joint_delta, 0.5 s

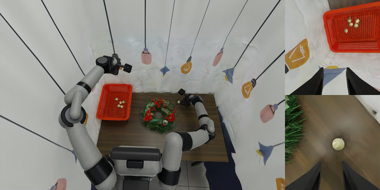R joints -34 47 -35 -68 13 26 -51, 531 -335 63, 26 34 -90, 76 -65 -2, 31. L joints -117 34 -99 -70 33 10 -68, 521 165 458, 26 0 -97, -95 18 -25, 33. Camera -106 -37 1244, 51 3 -86, 4 -100 -1

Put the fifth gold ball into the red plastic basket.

R500474511527479486497502 L499501502501504498500501
